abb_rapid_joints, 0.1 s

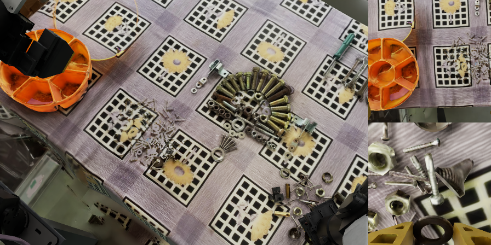R joints -6 113 76 -53 0 22, 352 -265 24, 0 1 -100, -47 -89 0, 29. L joints 12 76 98 -85 6 12, 269 272 311, 47 0 -88, -2 -100 -1, 94. Camera 154 -91 749, 29 23 -93, 61 -79 0
T_ROB_R: MoveAbsJ [-5.9,112.8,75.6,-53.2,0.2,22.0], vmax, fine, tool0;
T_ROB_R: g_MoveTo 29.0;
T_ROB_L: MoveAbsJ [11.8,75.9,98.1,-84.8,5.8,12.2], vmax, fine, tool0;
T_ROB_L: g_MoveTo 94.0;

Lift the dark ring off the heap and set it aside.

T_ROB_R: MoveAbsJ [-5.6,112.8,73.8,-52.2,0.3,21.7], vmax, fine, tool0;
T_ROB_R: g_MoveTo 42.3;
